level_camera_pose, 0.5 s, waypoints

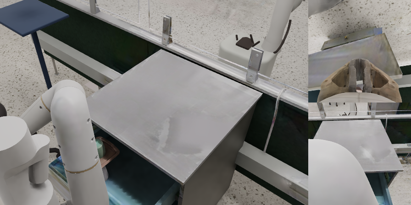R -474 1077 730, 38 90 22, -51 1 86, 0. Camera 914, 0 67 74, 100 0 0
R381769433538590522449501586000

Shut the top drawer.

R384770437538590522450500586000
